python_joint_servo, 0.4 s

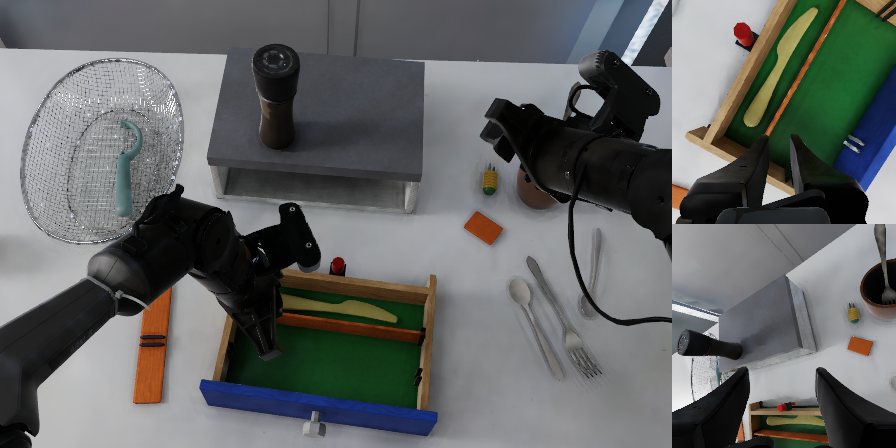R joints 10 89 -79 23 43 22, 424 -179 283, 65 33 -69, -20 -79 -58, 54. L joints -32 103 -71 -14 51 42, 315 74 104, 10 -25 -96, -92 -39 1, 19. Camera 5 7 861, 49 -1 -87, 2 -100 3
right.servo_j([0.182, 1.545, -1.382, 0.399, 0.742, 0.392])
right.gripper.move(0.054)
left.servo_j([-0.559, 1.790, -1.243, -0.241, 0.883, 0.727])
left.gripper.move(0.019)

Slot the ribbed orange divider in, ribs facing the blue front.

left.servo_j([-0.498, 1.713, -1.135, -0.160, 0.888, 0.385])
left.gripper.move(0.054)
